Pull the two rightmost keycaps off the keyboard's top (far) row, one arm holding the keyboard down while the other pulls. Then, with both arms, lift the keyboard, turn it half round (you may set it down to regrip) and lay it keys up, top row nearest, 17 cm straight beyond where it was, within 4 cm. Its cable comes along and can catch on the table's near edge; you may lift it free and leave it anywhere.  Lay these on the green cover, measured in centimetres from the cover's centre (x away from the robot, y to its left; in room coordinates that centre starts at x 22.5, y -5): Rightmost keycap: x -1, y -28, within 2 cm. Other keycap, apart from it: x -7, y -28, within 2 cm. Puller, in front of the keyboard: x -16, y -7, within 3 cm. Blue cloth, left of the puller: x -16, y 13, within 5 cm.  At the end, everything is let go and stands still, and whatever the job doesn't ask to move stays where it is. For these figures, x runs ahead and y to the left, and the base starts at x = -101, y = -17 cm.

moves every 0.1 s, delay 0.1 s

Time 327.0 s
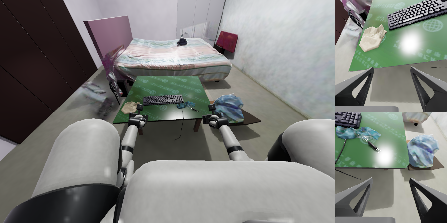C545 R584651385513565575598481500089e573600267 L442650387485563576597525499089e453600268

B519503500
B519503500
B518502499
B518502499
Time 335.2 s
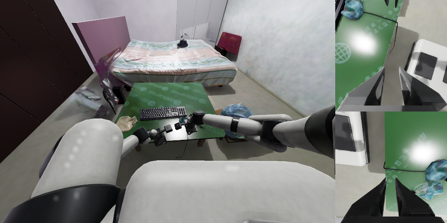C545 R537660351499600499490501599021e585567291 L495659336550585518533500406035e424586260

hold
hold
hold
hold
B505502499
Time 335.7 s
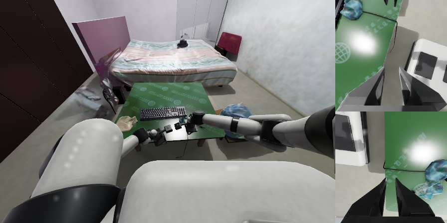C545 R537660351500600499490501599021e585567291 L495659336550585517533500406035e424586260

B510504499
B515505499
B517506499
B518507499
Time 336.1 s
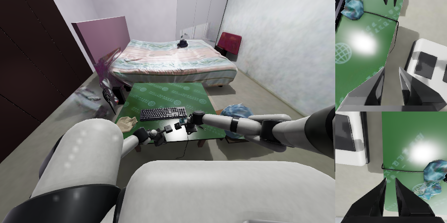C545 R537660352500600499489501599021e585567291 L495659336550585517533500406035e424586261

B518507498
B518507498
B518507499
B518507499
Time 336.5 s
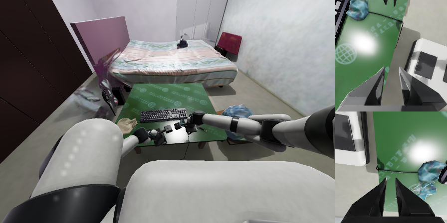C545 R536661356500600499488501599021e585569296 L494661340550585518534500406035e424587263

B518507499
B518507498
B518507498
B518507498
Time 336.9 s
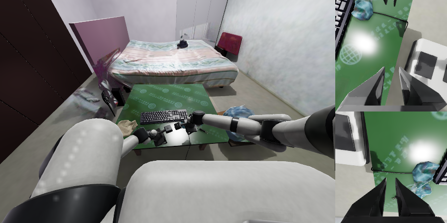C544 R536659356500600499488501599021e585566296 L494658340550585518534500406035e424585263

B518507499
B518507499
B518507499
B518507498
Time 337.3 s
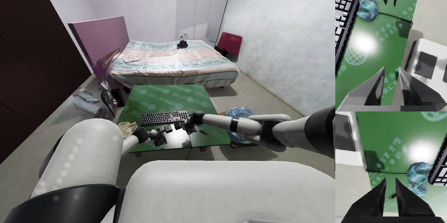C545 R536658354500600499488501599021e585566294 L494658338550585517534500406035e424584262

B518507499
B518507499
B517507499
B517507498
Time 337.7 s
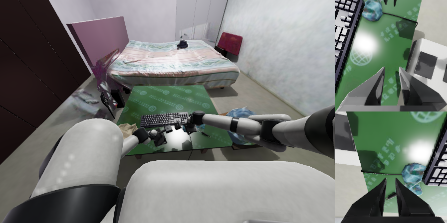C545 R537666353500600499487501599021e587573293 L495666336550585518535500406035e426592259

B517507498
B518507498
B518507499
B518507499
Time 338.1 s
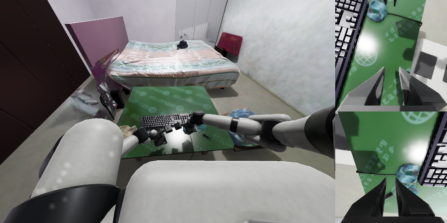C545 R536660353500600499487501599021e586568294 L494660337550585518535500406035e425586260

B518507499
B518506499
B518506499
B518507498
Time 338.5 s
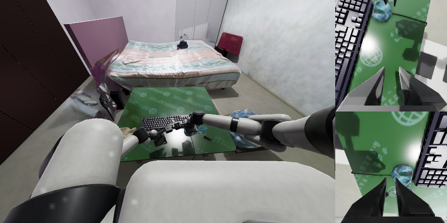C546 R536662350500600499487501599021e586569291 L494661334550585518535500406035e425588257

B518507498
B518507498
B518507499
B518507499
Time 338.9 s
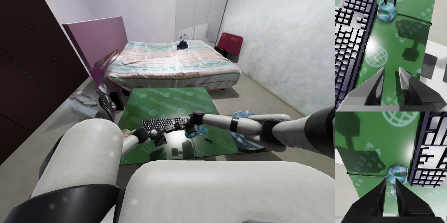C545 R535660352500600499488501599021e584567293 L493659337550585518534500406035e424586260

B518507499
B518507499
B518507498
B517507498
